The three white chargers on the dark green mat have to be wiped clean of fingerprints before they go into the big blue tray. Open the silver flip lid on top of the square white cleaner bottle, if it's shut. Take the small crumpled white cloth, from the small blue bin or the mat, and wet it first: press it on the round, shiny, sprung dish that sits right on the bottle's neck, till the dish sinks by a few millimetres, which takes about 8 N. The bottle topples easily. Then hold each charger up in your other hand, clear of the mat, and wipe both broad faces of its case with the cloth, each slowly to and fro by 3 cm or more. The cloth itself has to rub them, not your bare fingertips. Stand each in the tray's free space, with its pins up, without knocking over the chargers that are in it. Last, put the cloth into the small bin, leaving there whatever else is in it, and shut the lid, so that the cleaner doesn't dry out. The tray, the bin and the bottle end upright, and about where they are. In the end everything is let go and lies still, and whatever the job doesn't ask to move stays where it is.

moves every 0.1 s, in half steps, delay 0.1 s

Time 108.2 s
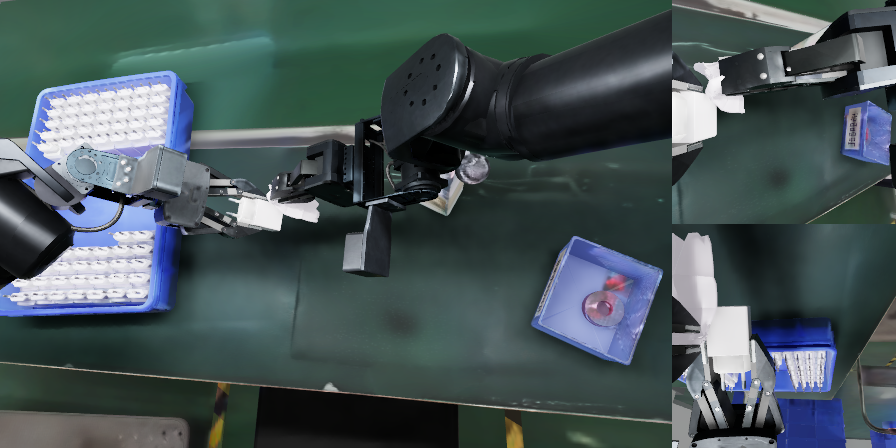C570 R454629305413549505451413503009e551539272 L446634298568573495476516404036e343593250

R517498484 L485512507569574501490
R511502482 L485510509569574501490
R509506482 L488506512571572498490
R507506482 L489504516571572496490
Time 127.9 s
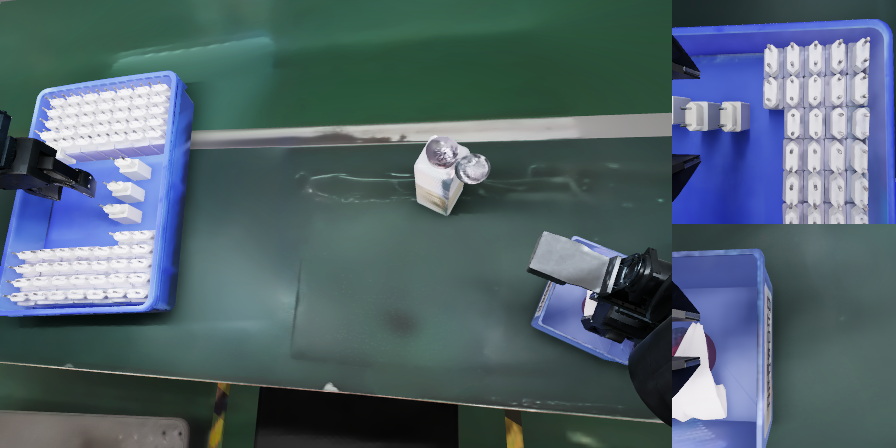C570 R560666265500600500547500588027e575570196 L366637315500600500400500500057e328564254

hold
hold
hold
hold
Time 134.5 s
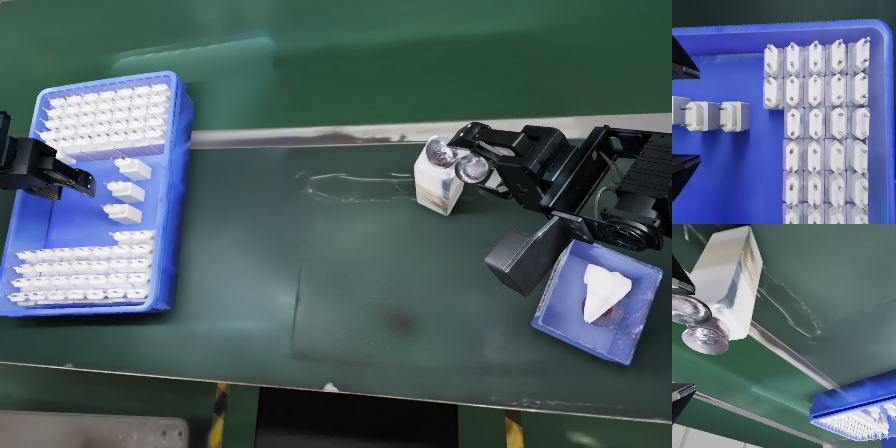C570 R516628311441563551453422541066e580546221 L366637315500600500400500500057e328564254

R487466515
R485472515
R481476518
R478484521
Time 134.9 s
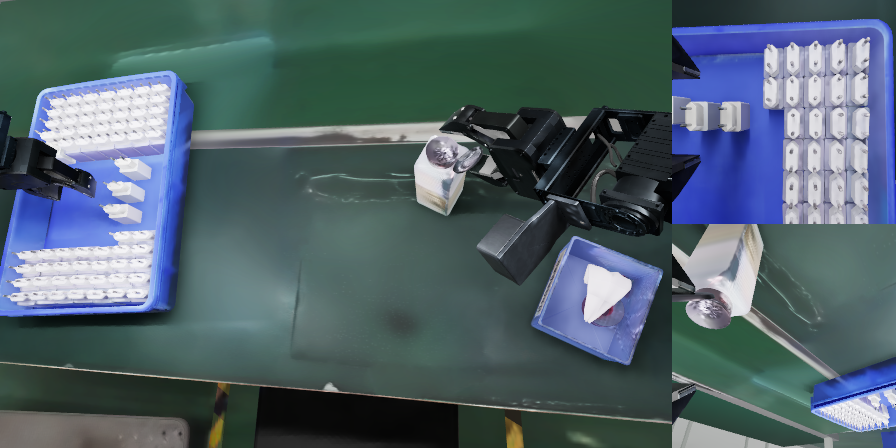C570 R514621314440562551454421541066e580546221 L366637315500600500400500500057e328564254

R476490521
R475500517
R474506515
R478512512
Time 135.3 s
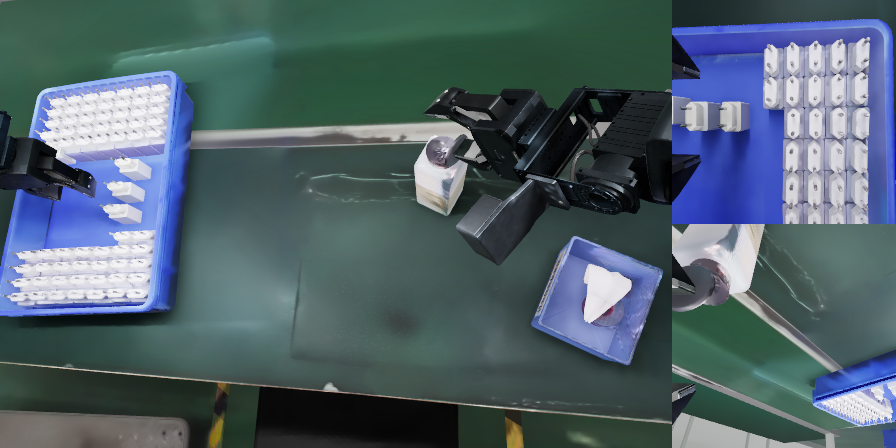C570 R509619319440561552454421540066e579542227 L366637315500600500400500500057e328564254

R480516510
R489514506
R493514503
R493514505
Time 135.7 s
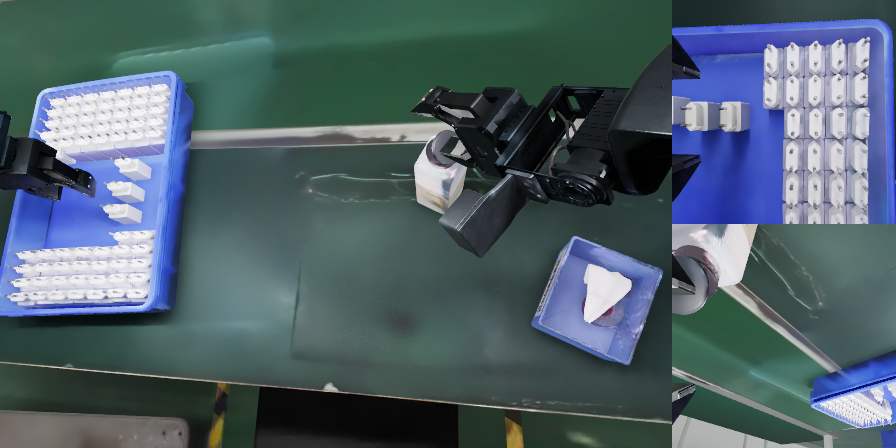C570 R506621321440562551453421540066e577539233 L366637315500600500400500500057e328564254

R494512503
R496512503
R496512503
R496512503
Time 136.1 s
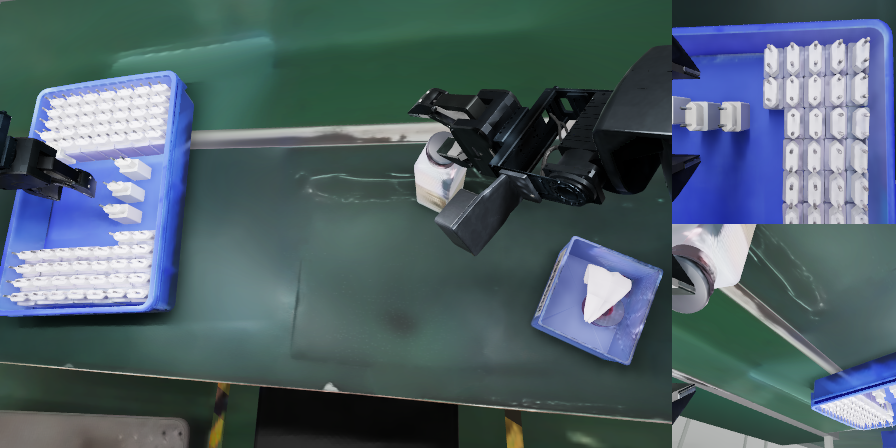C570 R505624321440562551453421540066e577539236 L366637315500600500400500500057e328564254

R498512500
R498512502
R498510500
R498506500
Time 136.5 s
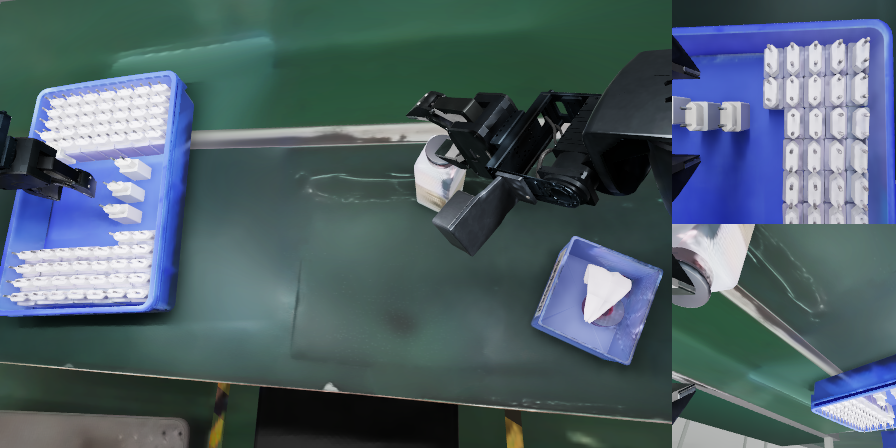C570 R505625322440561551453421540066e576539238 L366637315500600500400500500057e328564254

R502504498
R502504498
R502504498
R502504498
R502504498
R502504498
R502504498
R502504498
R502504498
R502504498
R502504498
R502488498
R504472497
R512450489
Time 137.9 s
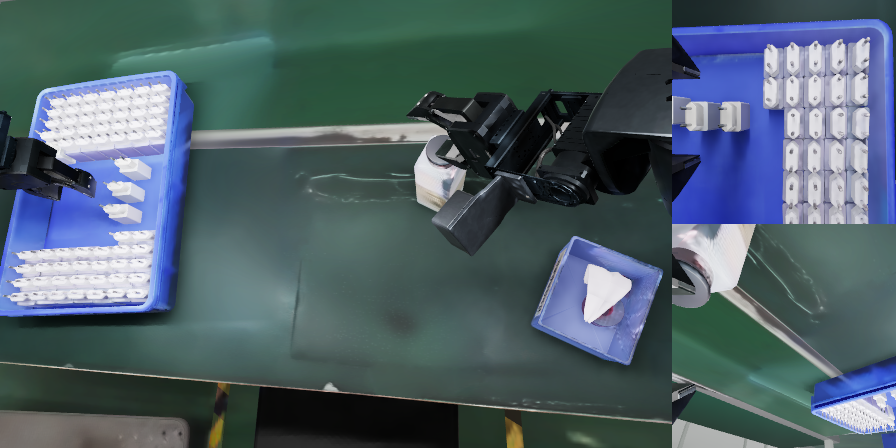C570 R505625322441562551453422540066e576539238 L366637315500600500400500500057e328564254

R521438484
R522444488
R517456495505502503500
R510476498
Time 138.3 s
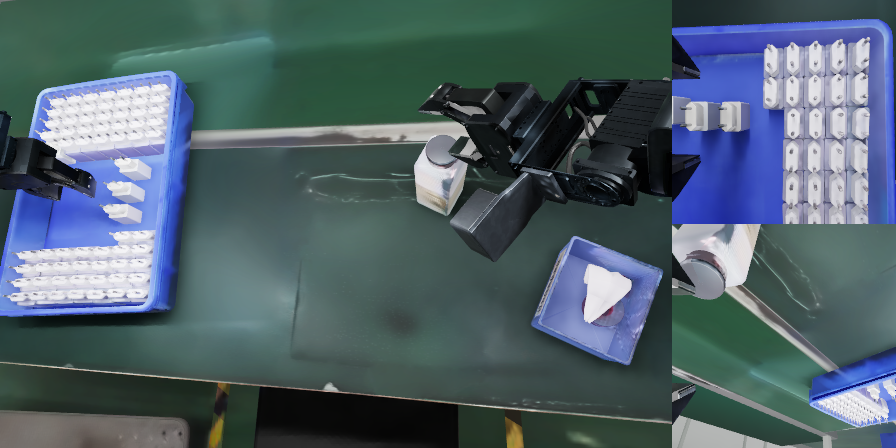C570 R509616318441563550453422541066e579542226 L366637315500600500400500500057e328564254

R502488502
R498494500
R498496500
R498496500
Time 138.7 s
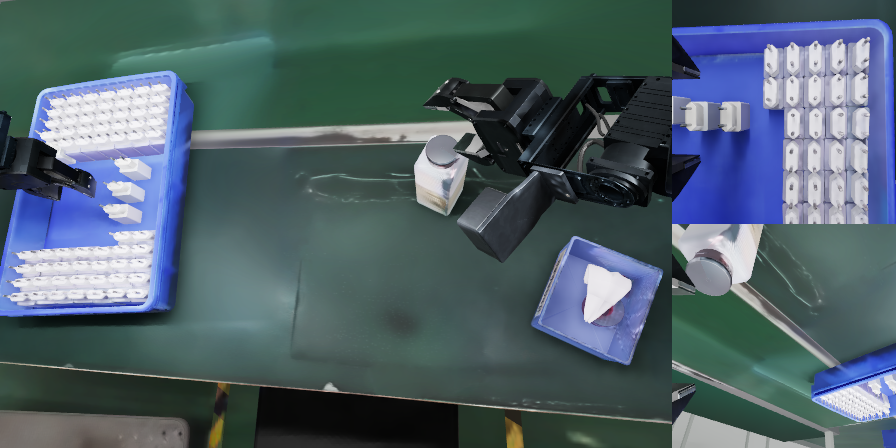C570 R510614318441562551453421541066e580543223 L366637315500600500400500500057e328564254

hold
hold
hold
hold
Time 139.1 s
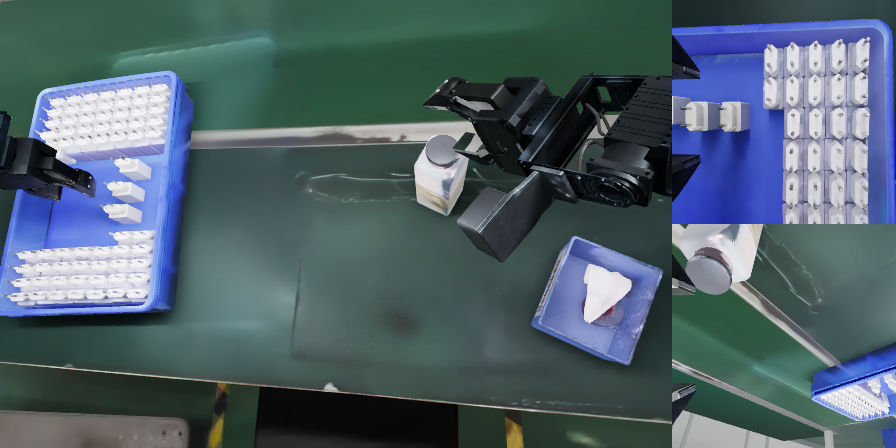C570 R510614318440562551453421540066e580543223 L366637315500600500400500500057e328564254

hold
hold
hold
hold
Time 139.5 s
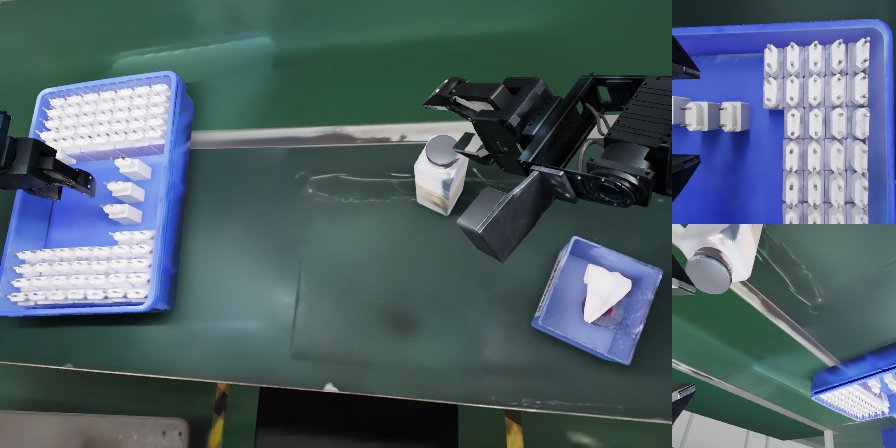C570 R510614318440562551454421540066e580543223 L366637315500600500400500500057e328564254

hold
hold
hold
hold
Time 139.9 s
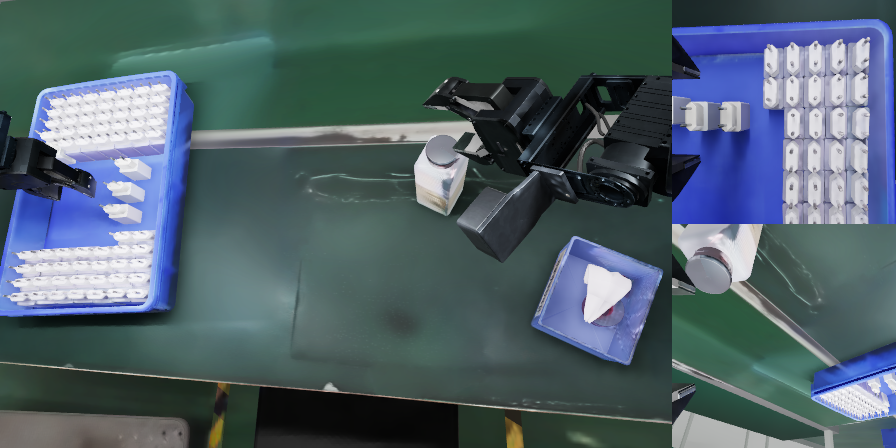C570 R510614318440562551454421540066e580543223 L366637315500600500400500500057e328564254

done
